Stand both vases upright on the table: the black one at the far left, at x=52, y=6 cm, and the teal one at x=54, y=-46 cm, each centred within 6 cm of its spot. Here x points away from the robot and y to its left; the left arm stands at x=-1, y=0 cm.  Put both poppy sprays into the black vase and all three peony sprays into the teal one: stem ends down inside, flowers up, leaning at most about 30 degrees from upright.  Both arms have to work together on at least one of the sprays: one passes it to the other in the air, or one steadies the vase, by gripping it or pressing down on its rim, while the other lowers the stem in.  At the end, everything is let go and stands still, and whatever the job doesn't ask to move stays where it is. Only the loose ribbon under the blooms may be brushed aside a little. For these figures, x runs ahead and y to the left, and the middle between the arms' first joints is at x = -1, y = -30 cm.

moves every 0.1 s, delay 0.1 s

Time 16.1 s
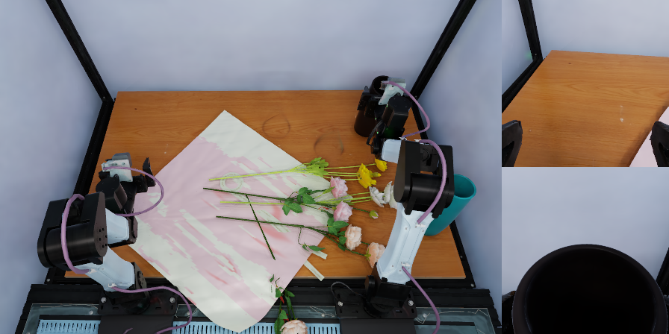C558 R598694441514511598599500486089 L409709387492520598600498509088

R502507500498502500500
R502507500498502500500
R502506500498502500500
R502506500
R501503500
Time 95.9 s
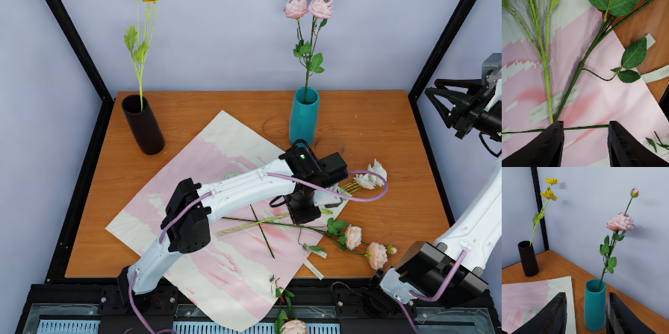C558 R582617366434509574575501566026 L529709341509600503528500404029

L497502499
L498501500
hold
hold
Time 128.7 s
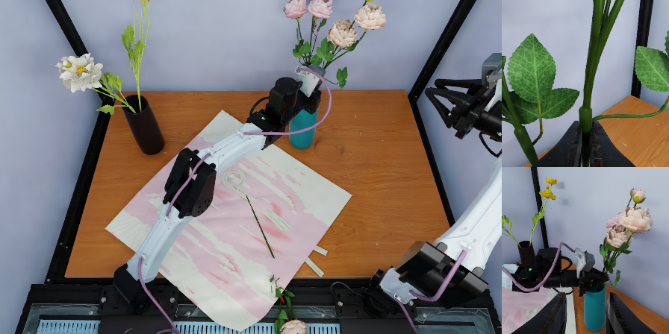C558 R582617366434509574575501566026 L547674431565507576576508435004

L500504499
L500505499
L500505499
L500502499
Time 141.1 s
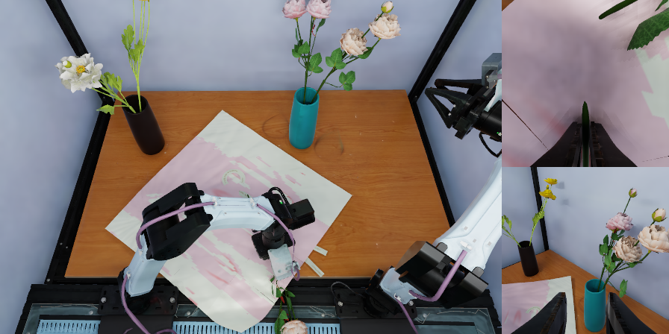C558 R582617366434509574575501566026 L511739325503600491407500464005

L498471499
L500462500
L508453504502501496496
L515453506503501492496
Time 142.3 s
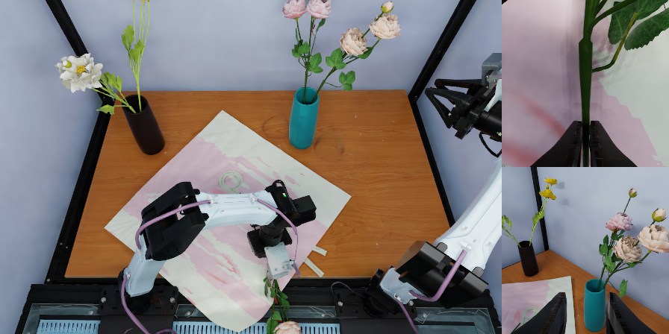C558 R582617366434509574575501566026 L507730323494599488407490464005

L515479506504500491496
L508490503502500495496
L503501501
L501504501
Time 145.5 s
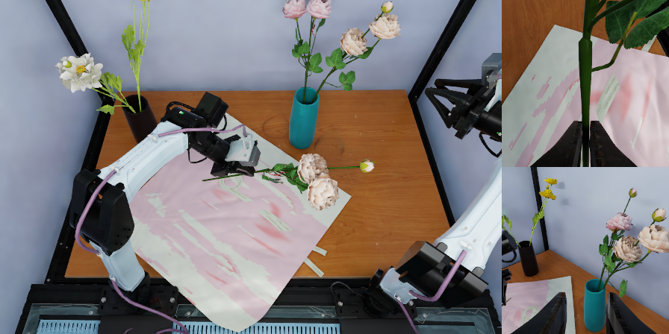C558 R582617366434509574575501566026 L500685364574567491481508402005

L523424536495474470496
L522422537497474470496
L520422537500475470496
L519424537502475471496
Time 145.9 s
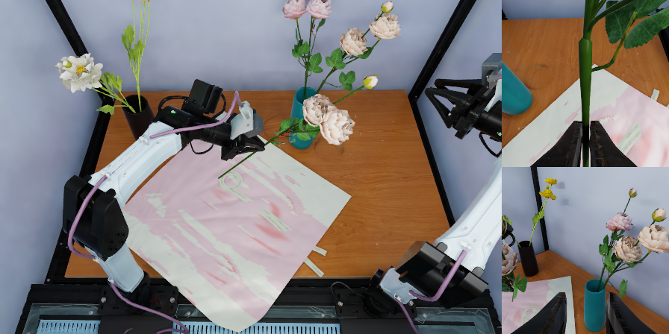C558 R582617366434509574575501566026 L505672373586551506505504400005

L519426538505475473496
L518425540508474474496
L517423541512474475496
L516419542515473475496
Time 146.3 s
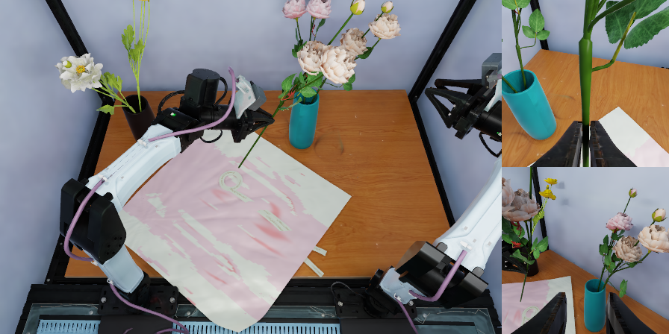C558 R582617366434509574575501566026 L511658383591533526527500404005

L515415545517472474496
L514414547518471474496
L514420548517472475496
L512425547516472476496
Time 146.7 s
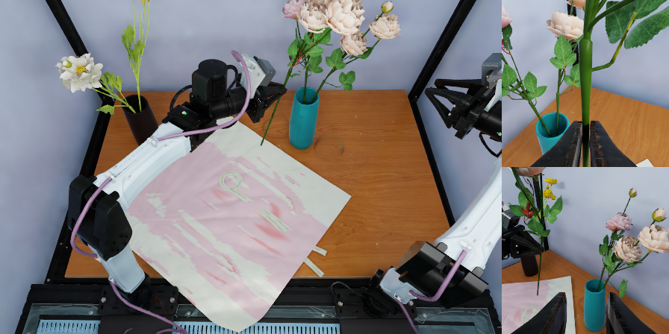C558 R582617366434509574575501566026 L518642394587514547548503412005

L512432546515475477496
L511438544514476478496
L511448542513480480496
L512455540511482482496
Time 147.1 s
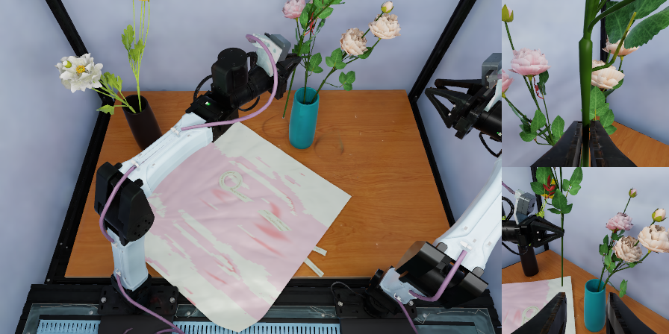C558 R582617366434509574575501566026 L527630409576496565565504424005

L511464534510485485496
L510470530509488487496
L507474522508490488496
L505474518507492489496
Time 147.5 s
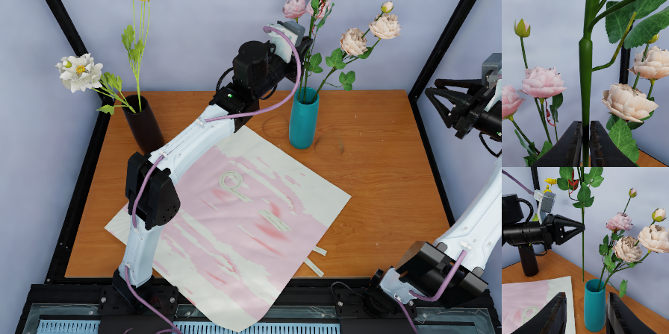C558 R582617366434509574575501566026 L533630420569489571572503431005

L501473512506494490496
L499472507506495491496
L496474502505495492496
L494476500504496493496
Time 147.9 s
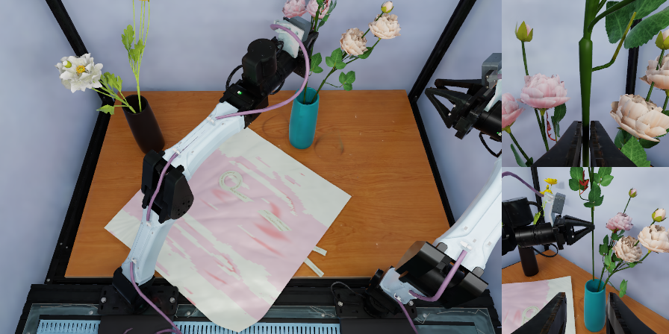C558 R582617366434509574575501566026 L536629424567485573574502433005

L494478498504496494496
L494479498504497494496
L494479499504497494496
L494479498504497494496
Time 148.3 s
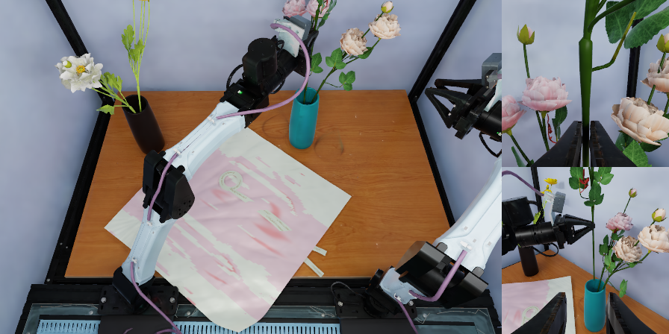C558 R582617366434509574575501566026 L536629424566485573574502433005

L495480498504497494496
L496484498503498495496
L497488498503499496496
L498491499502499497496
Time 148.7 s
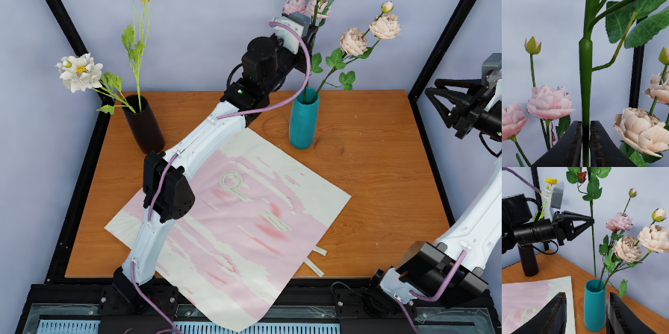C558 R582617366434509574575501566026 L535625423564480574576500435005

L498495500
hold
hold
L501502500
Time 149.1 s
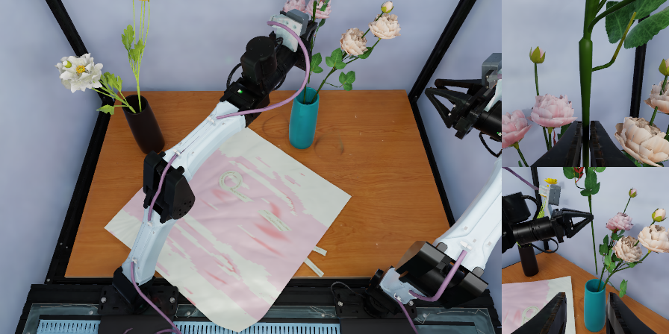C558 R582617366434509574575501566026 L534623423563478575576500436005

L501502500
L501502500
L501502500
L501502500
L501502500
L501502500
L500502500
L500504500
L499505499
L498511498
L498516497
L495522495
L491515490503500498496
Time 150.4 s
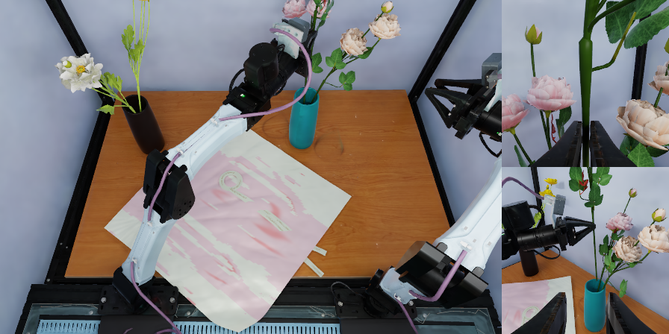C558 R582617366434509574575501566026 L536635425564484576576500436005

L488510487506500495496
L488506486508500494496
L489511488508500493496
L491518491508500494496
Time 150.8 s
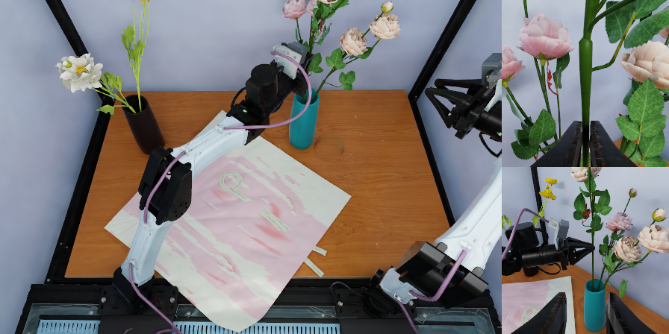C558 R582617366434509574575501566026 L535648424564486576576500436005

L493526493507500494496
L495530495507500495496
L497538498506500495496
L500550501504500497496
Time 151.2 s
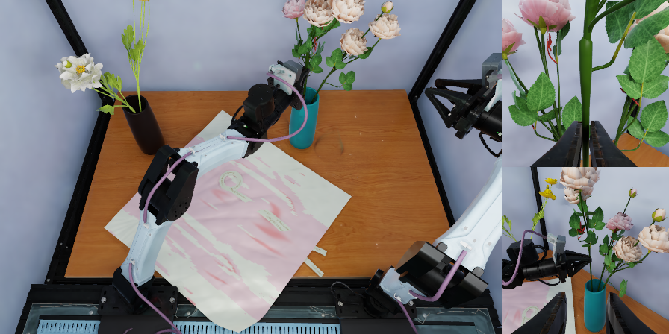C558 R582617366434509574575501566026 L534658423563480575576500436005

L501555503
L501552503
L500536501
L498522499
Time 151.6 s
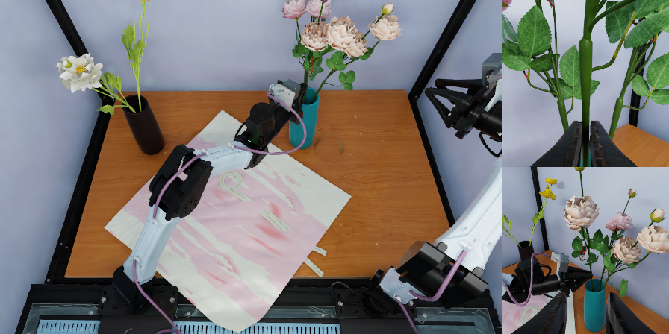C558 R582617366434509574575501566026 L535674424563481575577500436005

L497513499
L497510498
L497510499
L498511499
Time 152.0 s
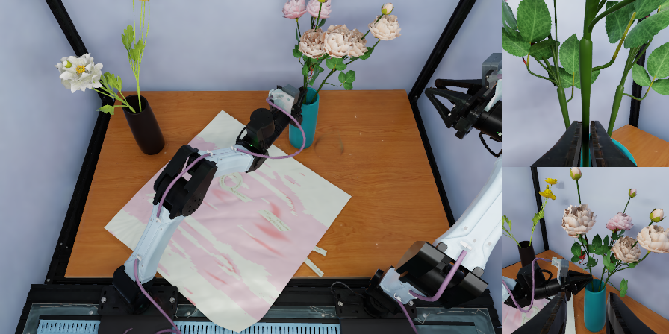C558 R582617366434509574575501566026 L535676424563478575577500436005

L498511499
L498511499
L498511499
L498511499
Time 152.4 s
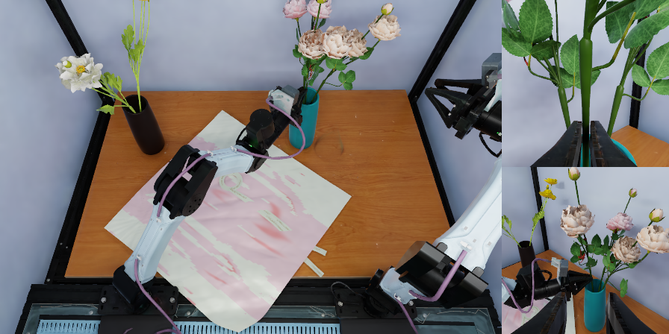C558 R582617366434509574575501566026 L535676424563477574577500436005

L499509500
L499505500
hold
hold
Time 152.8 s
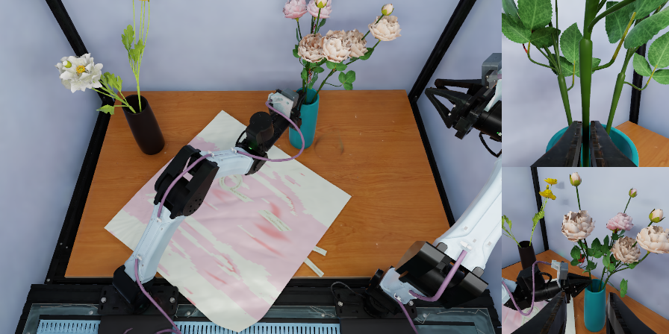C558 R582617366434509574575501566026 L535679424563478575577500436005

hold
L500498500
L500498500
hold
L501498499
L501498499
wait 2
L500498500500500500531
L500498500500500500531
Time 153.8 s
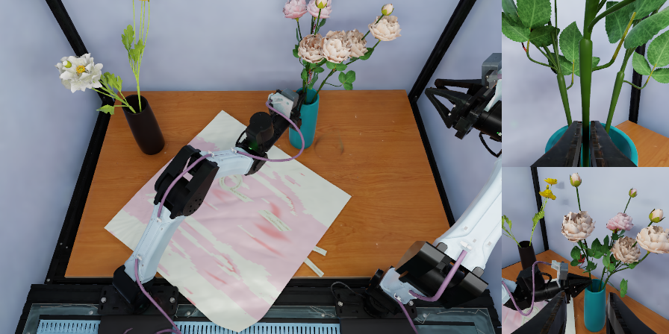C558 R582617366434509574575501566026 L535679424563478575576500435010

L500498500500500500525
hold
hold
hold
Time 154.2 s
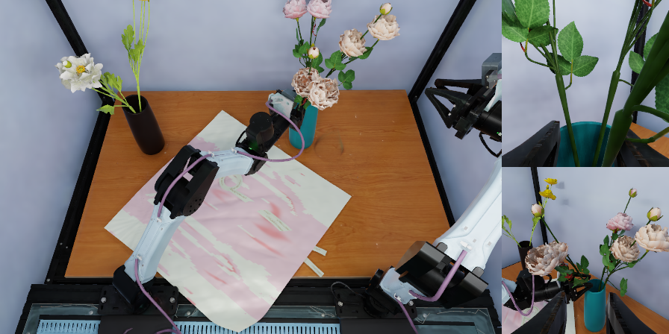C558 R582617366434509574575501566026 L535679424563478574576500435035

hold
hold
L499498500
L494498495
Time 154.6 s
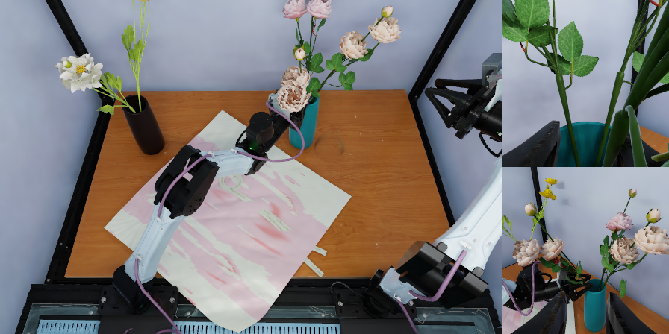C558 R582617366434509574575501566026 L535679424563478574576500435035

L489498489
L479497477
L472489468
L463483458
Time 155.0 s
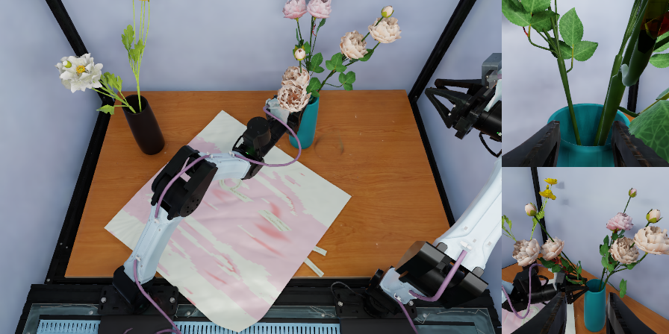C558 R582617366434509574575501566026 L531685419564484575576500435035

L458474452504499496500
L454470449506499495500
L454468449507499494500
L459471455507499494500
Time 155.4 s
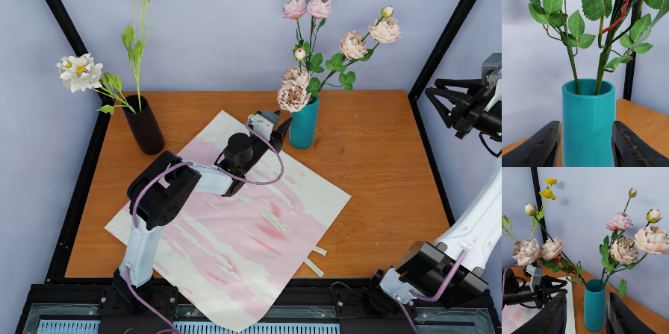C558 R582617366434509574575501566026 L519684405564486575576500435035

L464477461506499495500
L474482472505499496500
L481486480504499497500
L489488490503499497500
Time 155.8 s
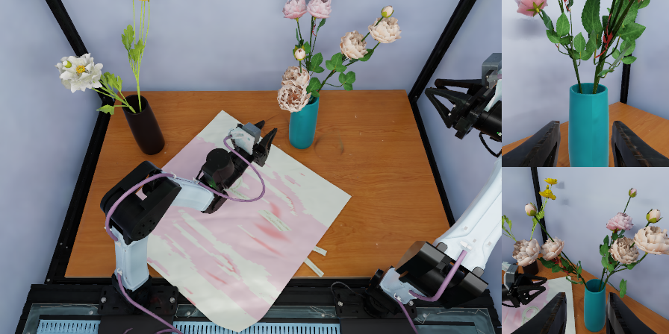C558 R582617366434509574575501566026 L509679394564482575576500435035

L493491495502499498500
L495493498
L496494498
L496494498
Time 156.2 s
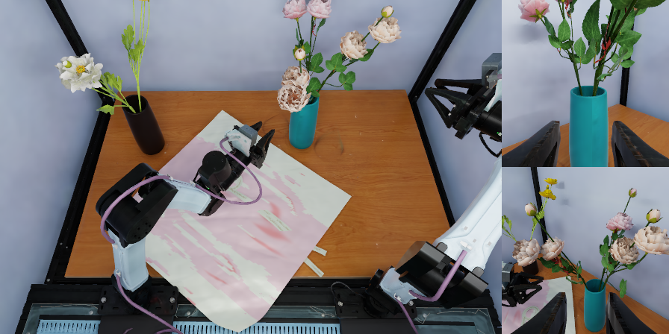C558 R582617366434509574575501566026 L508678392564481575576500435035

L497493498
L497493498
L498495499
L499498499
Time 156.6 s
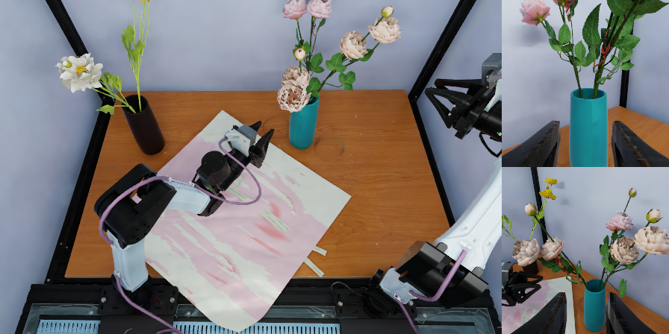C558 R582617366434509574575501566026 L507677392564479574576500435035

hold
hold
hold
hold
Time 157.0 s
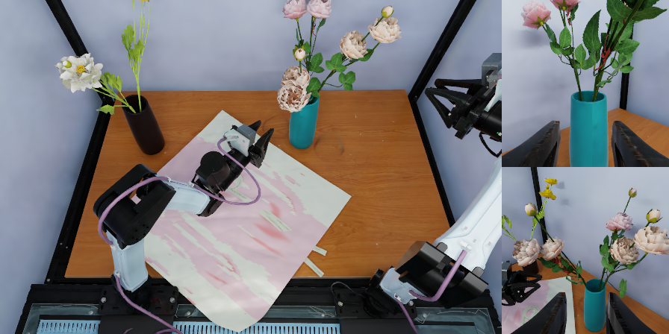C558 R582617366434509574575501566026 L507676391563478574576500435035

hold
hold
hold
hold
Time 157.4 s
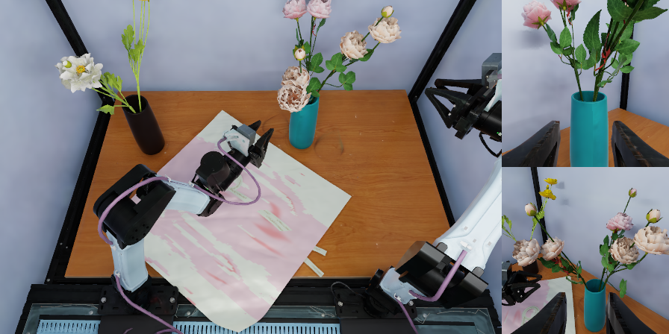C558 R582617366434509574575501566026 L507676391563478574576500435035

hold
hold
hold
hold
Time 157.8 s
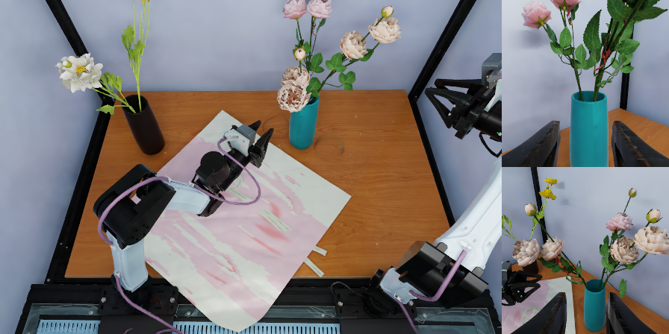C558 R582617366434509574575501566026 L507676391563478574576500435035

hold
hold
hold
hold
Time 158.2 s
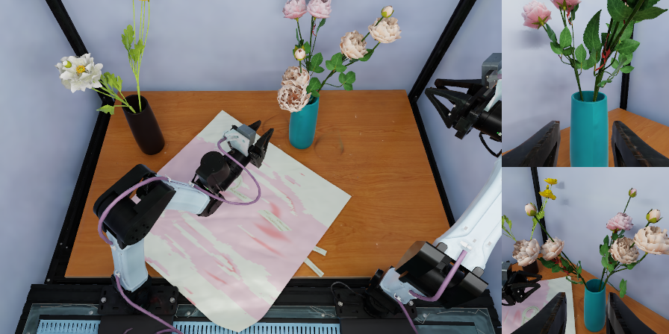C558 R582617366434509574575501566026 L507676391563478574576500435035

done
